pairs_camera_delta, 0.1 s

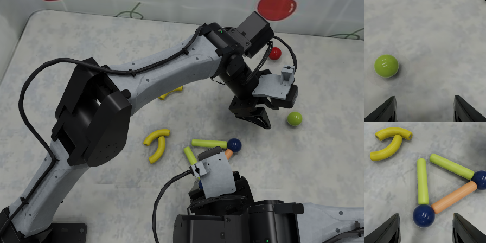R 53 119 575, -21 -28 94, 92 -39 9, 49. L 196 -15 653, 65 60 47, -45 80 -39, 51. Camera 678, -1 -41 -91

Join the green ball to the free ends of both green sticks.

R: position x=-2 y=+9 z=+2 rotation rx=-3.0 ry=-1.1 rz=-5.0 grip=+1 | L: position x=+37 y=-17 z=+26 rotation rx=+1.1 ry=-1.3 rz=-6.7 grip=+1
